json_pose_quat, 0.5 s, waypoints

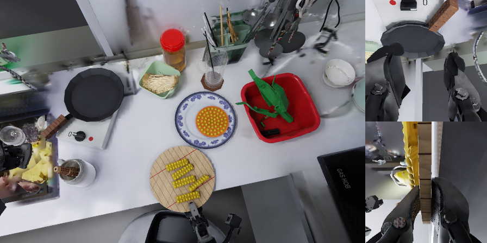R 225 -35 13, 86 51 0, 0 0 -100, 10. L 279 419 239, 37 -2 -93, 5 100 0, 38. Camera 218 -6 841, 32 5 -95, 16 -99 0
{"right": {"position": [0.225, -0.035, 0.013], "rotation": [0.615, -0.615, 0.349, -0.347], "gripper": 0.010}, "left": {"position": [0.279, 0.419, 0.239], "rotation": [0.190, 0.026, 0.982, -0.006], "gripper": 0.038}}

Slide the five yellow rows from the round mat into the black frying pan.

{"right": {"position": [0.236, -0.027, 0.094], "rotation": [0.613, -0.615, 0.349, -0.351], "gripper": 0.000}, "left": {"rotation": [0.190, 0.026, 0.981, -0.005]}}
